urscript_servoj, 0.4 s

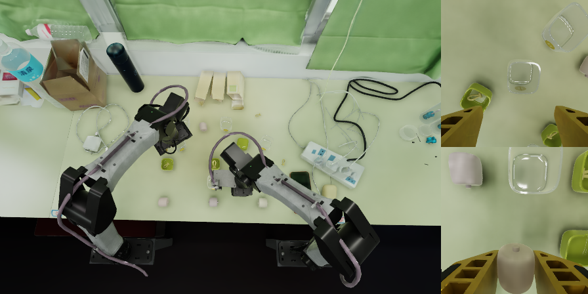R joints 43 99 63 -47 -8 -47, 219 -71 62, -1 19 -98, 100 2 0, 30. L joints -26 112 89 -61 -5 -61, 363 148 101, 15 4 -99, 57 -82 6, 68. Camera 70 -26 903, 32 1 -95, 1 -100 -1
servoj([0.7513, 1.7198, 1.0931, -0.8222, -0.1371, -0.8235]) # right
rq_move(174) # right
servoj([-0.4549, 1.9495, 1.5576, -1.0562, -0.0917, -1.0562]) # left
rq_move(71) # left

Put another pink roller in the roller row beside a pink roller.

servoj([0.8543, 1.5826, 0.8860, -0.7079, -0.1229, -0.7049]) # right
rq_move(206) # right
servoj([-0.4717, 2.0520, 1.5915, -0.9997, -0.1650, -0.9939]) # left
rq_move(61) # left
